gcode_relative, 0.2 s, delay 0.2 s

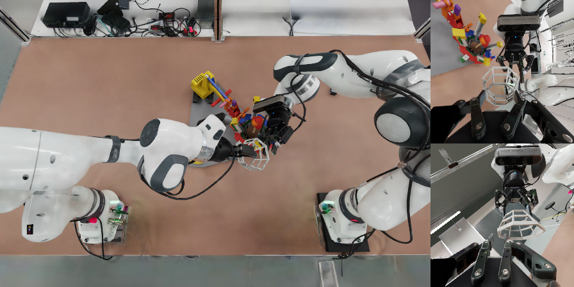R 150 -159 344, -91 35 23, 9 70 -71, 27. L 131 -78 347, 7 -72 -69, -9 -70 71, 69. Camera -83 20 1058, 34 0 -94, 0 -100 0

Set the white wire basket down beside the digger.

T1 G91 G1 X-0.3 Y0.3 Z0.1 A0.1 B0.1 C0.1 S27.4
T2 G91 G1 X-0.5 Y0.1 Z0.0 A0.0 B0.0 C0.0 S28.7
